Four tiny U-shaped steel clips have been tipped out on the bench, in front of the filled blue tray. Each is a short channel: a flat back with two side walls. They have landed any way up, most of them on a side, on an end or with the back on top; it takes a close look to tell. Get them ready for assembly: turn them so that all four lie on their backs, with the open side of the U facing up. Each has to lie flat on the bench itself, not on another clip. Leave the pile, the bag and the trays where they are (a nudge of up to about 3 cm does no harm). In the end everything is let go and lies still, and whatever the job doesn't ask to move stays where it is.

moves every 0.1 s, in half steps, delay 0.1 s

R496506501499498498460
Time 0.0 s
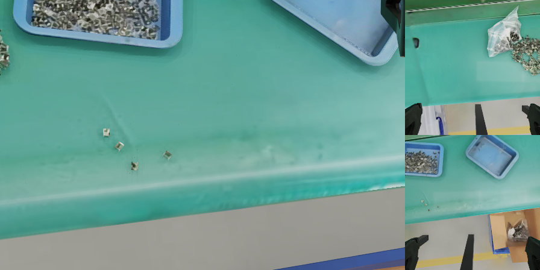C563 R561599327495589546600502505090 L424600310493586551599501513090

R491512502497496495460
R474534506489488493460
R454554509483480494477
R432584514473468491486
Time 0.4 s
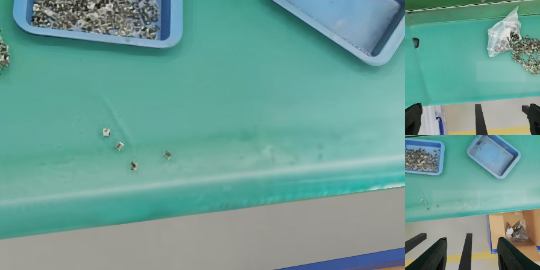C563 R558602327495590544600501509037 L424600310493586551599501513090

R419604516466462489500
R409622516461454484500
R405630517459450481500
R408636513460448477500
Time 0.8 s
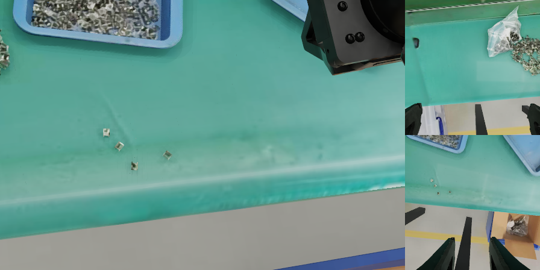C563 R543619330492597524595500531029 L424600310493586551599501513090

R413636511461446474500
R420634506462444470500
R427630504463444468500
R437618504467446467500
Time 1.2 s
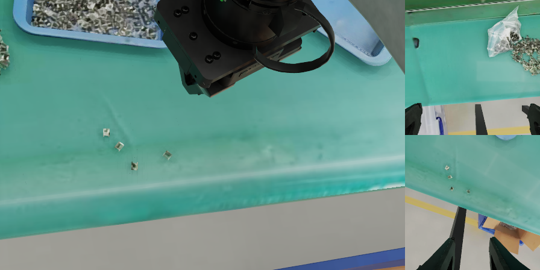C563 R526644332501600500582499557029 L424600310493586551599501513090

R444604510471450468500
R461580508478458472500
R474566504482466475500
R493538496486476482500
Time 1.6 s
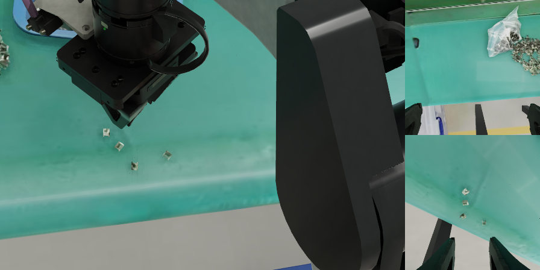C563 R515663333517598487565499576029 L424600310493586551599501513090

R500522494489484487500
R506506491492490492500
R507500489494492492500
R505498489494494492500
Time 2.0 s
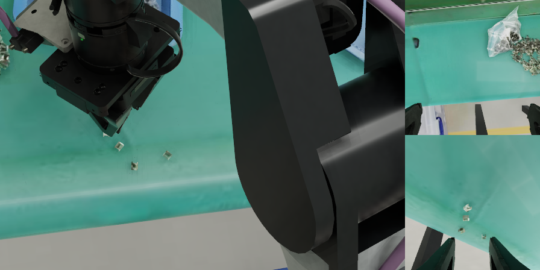C563 R514668334522597486560498580029 L424600310493586551599501513090

R505500489493494494500
R505500487493496494500
R505500487493496494500
R505500487493496494500
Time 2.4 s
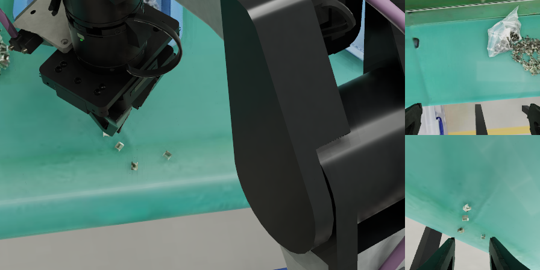C563 R514668334522597486560498580029 L424600310493586551599501513090

R505498489493496494500
R506498491495498497500
R505498495
R503498497
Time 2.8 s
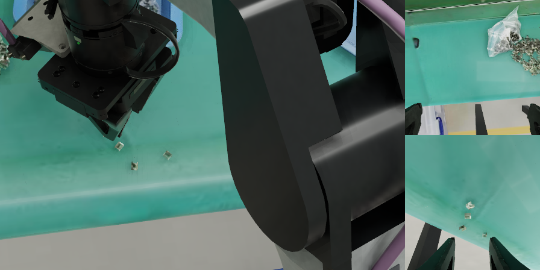C563 R514668333524596485558498581029 L424600310493586551599501513090

hold
hold
hold
hold
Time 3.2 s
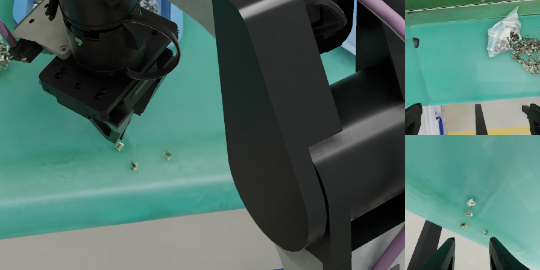C563 R514668332525596484558499582029 L424600310493586551599501513090

R498512500502516500500
R496522499502530500500
R499530496501538502500
R499532496501538502500
R499532496501528504500
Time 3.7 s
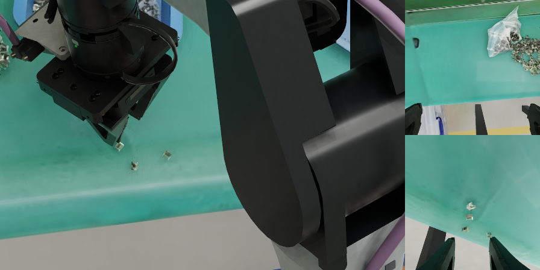C563 R514669332525595483563497577029 L424600310493586551599501513090

R500534498499518504500
R500536498499510504500
R500536498499508504500
R501532496500508502500
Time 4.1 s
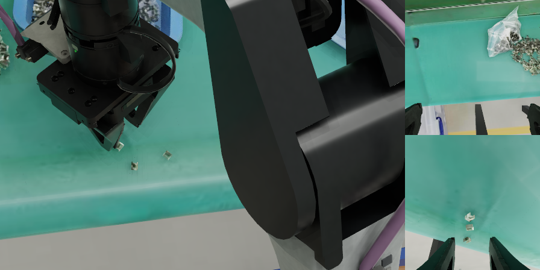C563 R514673332523595481569497572029 L424600310493586551599501513090

R501530496500508502500
R501526496500506502500
R501522494498506501500
R501518494499506504500
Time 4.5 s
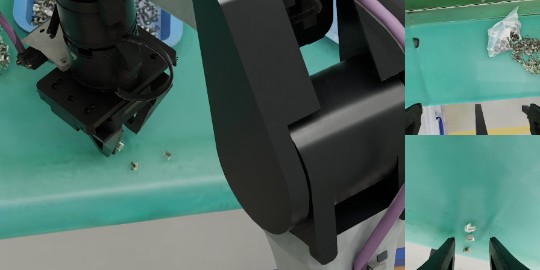C563 R514675332524595481570497571029 L424600310493586551599501513090

R501514494499506504500
R501512496499506504500
R500510498499506504500
R500510498499506504500
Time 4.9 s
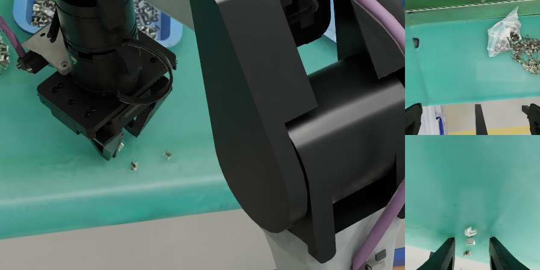C563 R515676332524595481570497571029 L424600310493586551599501513090

R501508496
R501508496
R501508496
R501508496
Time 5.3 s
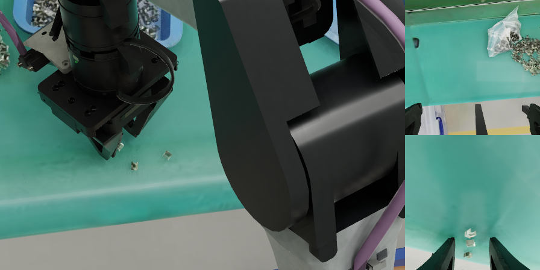C563 R514676332522595480571498570029 L424600310493586551599501513090

R501508496
R503506497
R501508496
R501508496
R501506496500502500472
R501506496500502500472
R501506496500500500489
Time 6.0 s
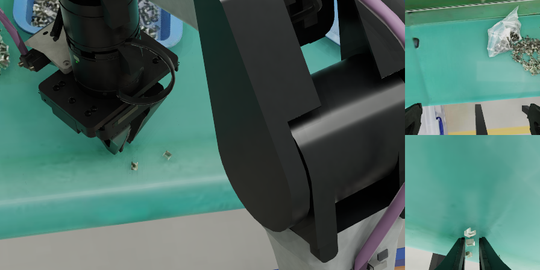C563 R515676332522595480572498570009 L424600310493586551599501513090

R500506498500500500495
R500506498500500500495
R500506498500500500495
R500506498
R500506498
R500506498
R500506498
R500506498
R500506498
R500506498
R500506498
R500506498
R501496496
R501486494498500500495
R498478500501502504495
R493472502506506508495
R485464509518512517495
R478456515528518526495
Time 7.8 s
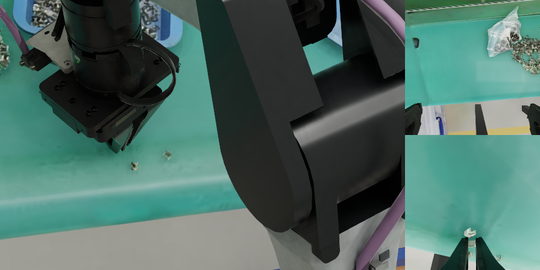C563 R515676331521596480573498568006 L424600310493586551599501513090

R471446524544526536495
R463438538558534546495
R463442540570540549495
R461448546578544551495
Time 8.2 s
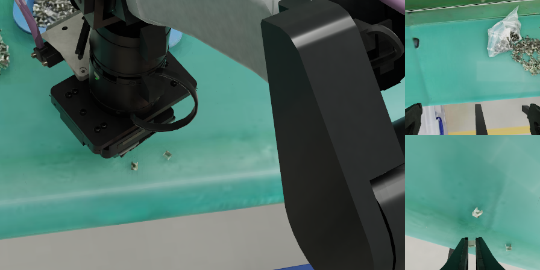C563 R514672329506600494581499558006 L424600310493586551599501513090

R461452546581544548495
R461450548585546547495
R458444549588546543495
R460436552591546540495
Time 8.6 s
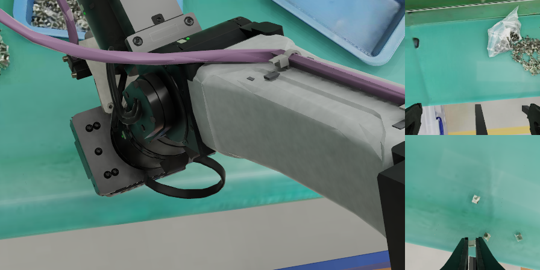C563 R515670326490597524592499539006 L424600310493586551599501513090

R461432554592548536495
R466428553594548535495
R468430545589546531495
R471430542585542530495
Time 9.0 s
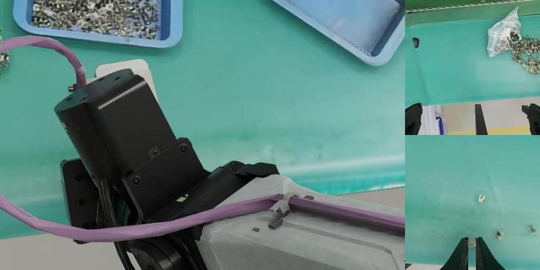C563 R513670324488582556597498523006 L424600310493586551599501513090

R471438540574536527495
R475456533560530524495
R480468528545522518495
R479474526535516515495
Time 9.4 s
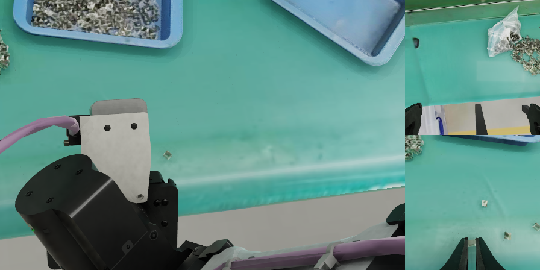C563 R512669323492566574599498513006 L424600310493586551599501513090

R481478526527512515495
R482484522521508514495
R485486519518506511495
R486488515514504508495
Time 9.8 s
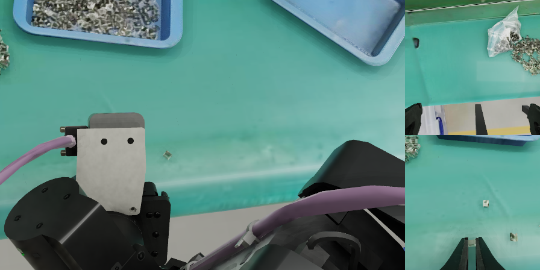C563 R511672324494560580600499509006 L424600310493586551599501513090

R489492510511504505495
R493496504508502502495
R495496503
R495496503
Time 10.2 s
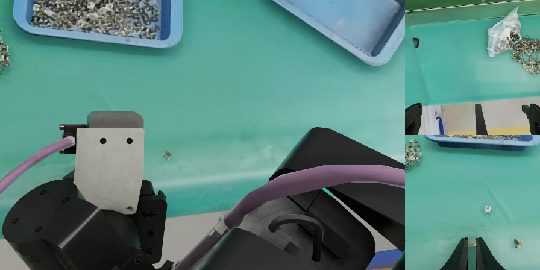C563 R510672325494557582600501507006 L424600310493586551599501513090

R496496501
R496496501
R496496501
R496496501
R496496501
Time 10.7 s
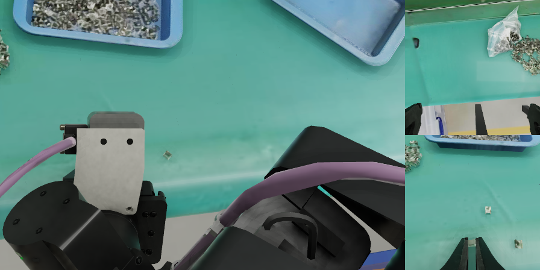C563 R510672325494556583600501507006 L424600310493586551599501513090

R496496501
R496496501
R497496503
R497496503
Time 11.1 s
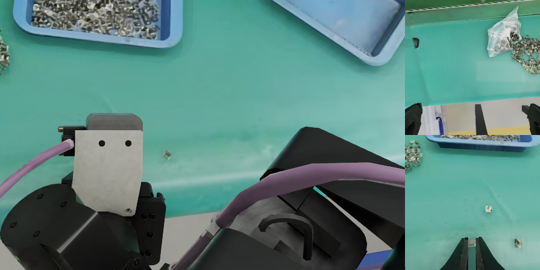C563 R510672325494556583600501507006 L424600310493586551599501513090

R497496503
R497496503
R497496503500500502521
R497496503500500500521
R497496503500500502516
R496496501
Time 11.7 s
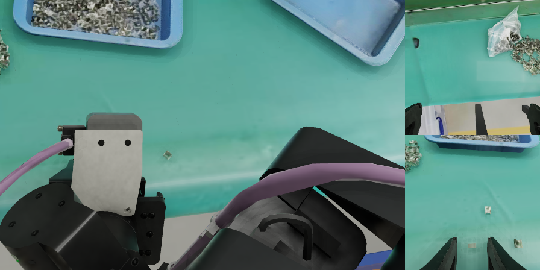C563 R510672325495556583600500507025 L424600310493586551599501513090

R498496501
R498496501
R496496501
R496496501
R496496501
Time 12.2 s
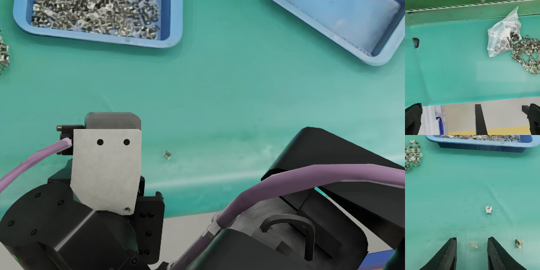C563 R510672325494556583600500507026 L424600310493586551599501513090

R498496501
R498496501
R500496502
R500496502
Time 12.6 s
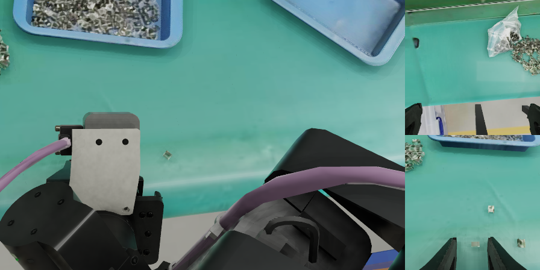C563 R510672325493557582600501508026 L424600310493586551599501513090

R500496502
R500496502
R502494500502502499500
R504490499500502498500
R504484499
R502480500500500498500
R498478501500494498500
R495480503500488498500
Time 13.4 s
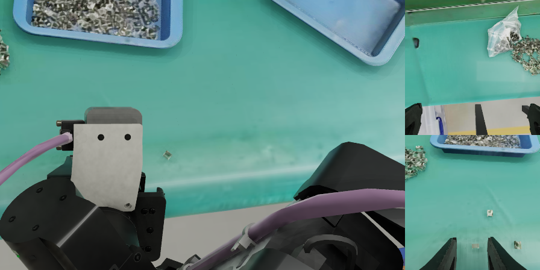C563 R510669325493556582600501508026 L424600310493586551599501513090

R494480500500472498500
R498480501500460498500
R511490497501446496500
R512494495502434499500
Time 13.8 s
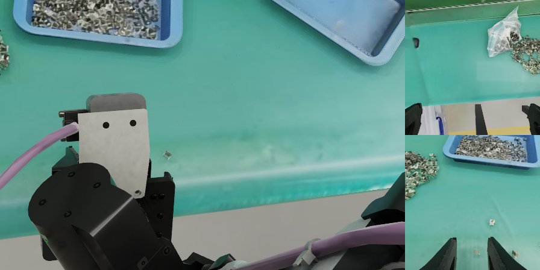C563 R510665325483556581598502519026 L424600310493586551599501513090

R515500491502426499500
R512500487502422499500
R508496484504420501500
R507496479503418503500
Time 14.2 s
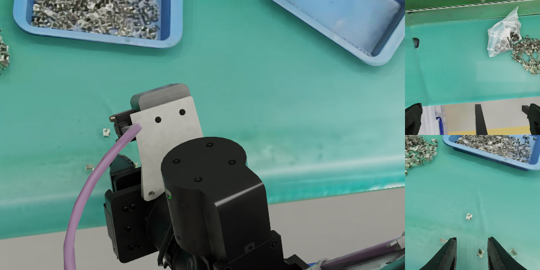C563 R518667327465559573591502542026 L424600310493586551599501513090

R512498478503422505500
R514500479501426504500
R506496491503438505500
R505498497503448503500
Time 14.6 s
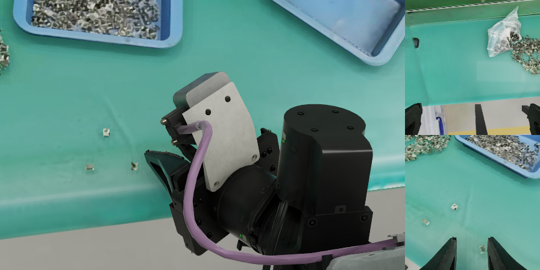C563 R525665329447558562577502564026 L424600310493586551599501513090

R498514491501462502500
R499524489498476501500
R493528486497484503500
R494526492499490504500
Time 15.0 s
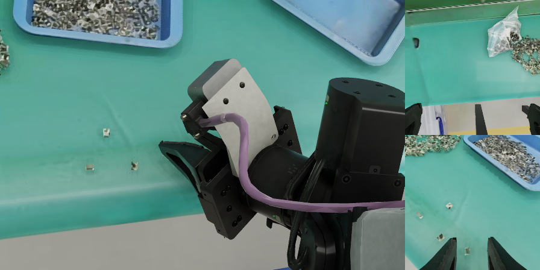C563 R527666330439557555566500575026 L424600310493586551599501513090

R495522497501494504500
R496518499501496504500
R496514499501496504500
R495516495
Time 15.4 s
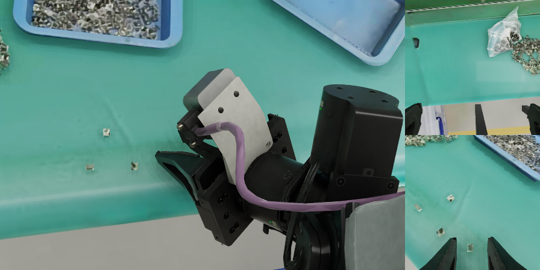C563 R527669330438558553565501576026 L424600310493586551599501513090

R496516493
R496516491
R494512490499496504500
R495510488497496503500
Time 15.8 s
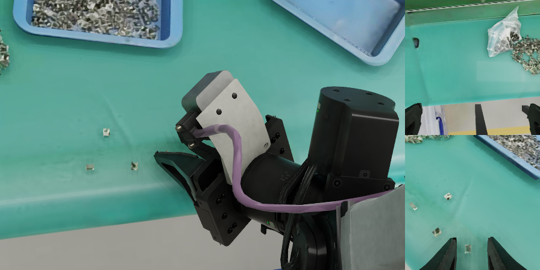C563 R527671330438557553565500576026 L424600310493586551599501513090

R495508486497496503500
R495508486497496503500
R495510486497496503500
R495510486497496503500
R495510486497496503500
R497506489
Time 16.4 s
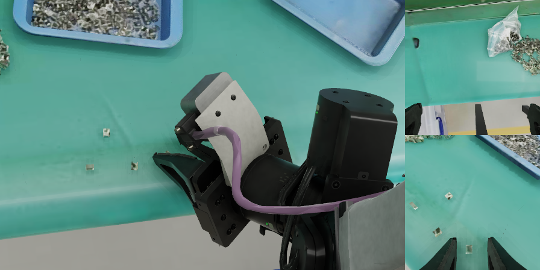C563 R526672330437557553565501576026 L424600310493586551599501513090

R499502496
hold
hold
hold
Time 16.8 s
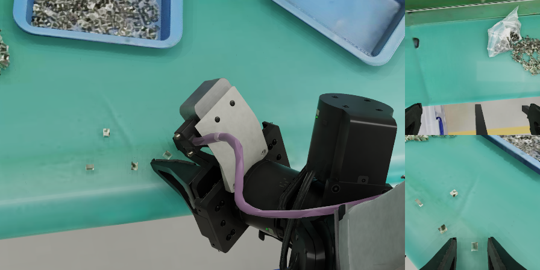C563 R526672329436556552564502577026 L424600310493586551599501513090

hold
R500500498498500500475
R500500498498500500475
R500500500498500500491
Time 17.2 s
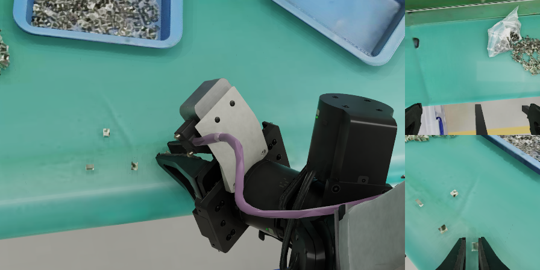C563 R526672329435556552564502577007 L424600310493586551599501513090

R500500500
hold
hold
R501498494494500499497
R502496490492502500497
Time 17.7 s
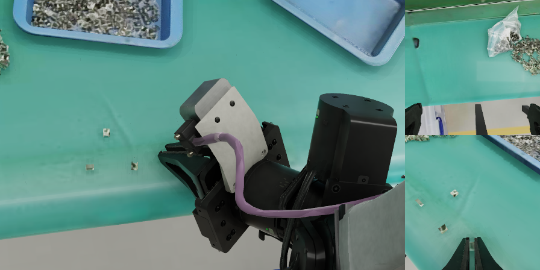C563 R526672329435556551563502577004 L424600310493586551599501513090

R503492486488502497497
R505488489487502493497
R509484490485502486497
R510484492481504479497
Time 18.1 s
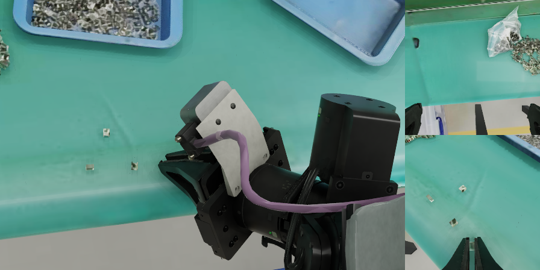C563 R526671326435559548563507577004 L424600310493586551599501513090

R515486491475504469497
R514490487467504459497
R516498486462502449497
R521504483455502441497
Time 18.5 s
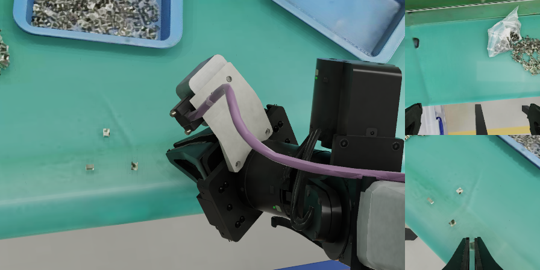C563 R527666327445572542565506576004 L424600310493586551599501513090

R526510478449504433497
R530512473444504428497
R531514469439504422497
R534512465437506418497
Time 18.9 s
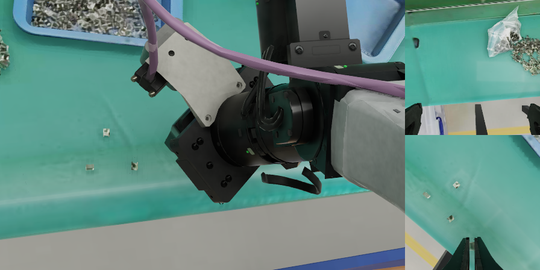C563 R526665329467591524564503577004 L424600310493586551599501513090

R533504469439504416497
R532496473439504416497
R529494476446504422497
R526492480451502427497
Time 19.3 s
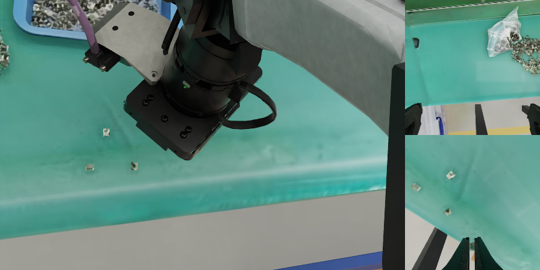C563 R524667331501600497564502577004 L424600310493586551599501513090

R521500481460500440497
R518506486467500450497
R516514487478500465497
R513516491486500474497
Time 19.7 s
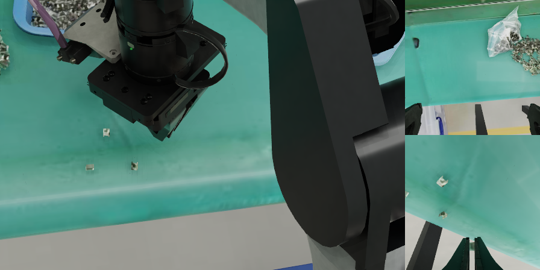C563 R523670332523595480564501577004 L424600310493586551599501513090

R510520492492498482497
R507524496497498487497
R507524496497496489497
R507524496499496489497
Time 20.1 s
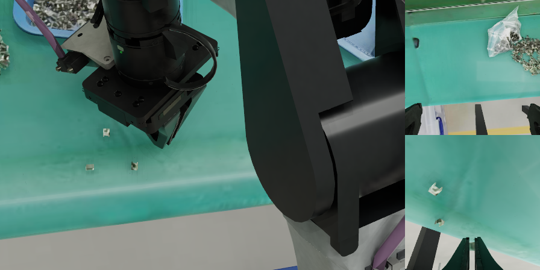C563 R524673331528593475565501576004 L424600310493586551599501513090

R508522494499496489497
R508520492497496489497
R509518490497496489497
R509516490497496489497
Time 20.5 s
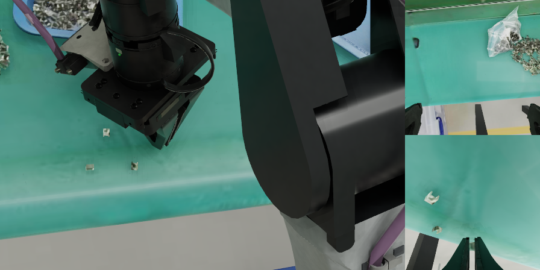C563 R524674332528593476565501576004 L424600310493586551599501513090

R508512492497496489497
R509512490497496489497
R509510490497496489497
R508508492498498491497
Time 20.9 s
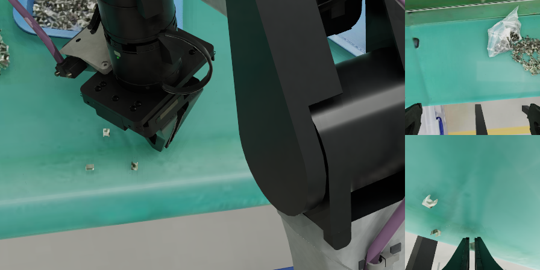C563 R524675331529592476564500577004 L424600310493586551599501513090

R508504494498498493497
R507502496
R503500497
hold
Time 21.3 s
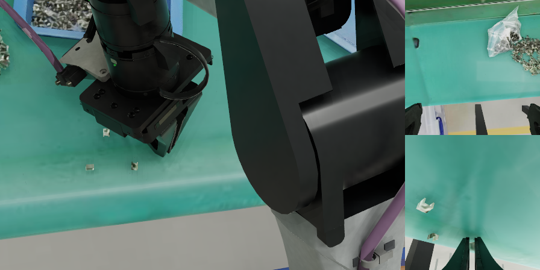C563 R525676331532591475563498577004 L424600310493586551599501513090

hold
hold
hold
hold
R500498498500500500518
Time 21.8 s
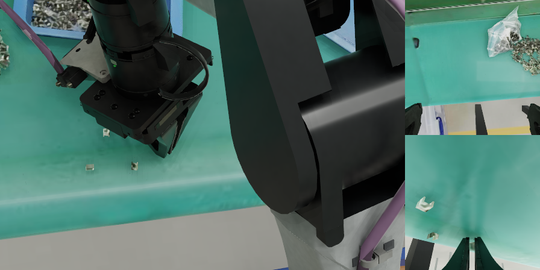C563 R525676331533591475563498577004 L424600310493586551599501513090

R500498500500500502518
R500500500500500502513
hold
hold
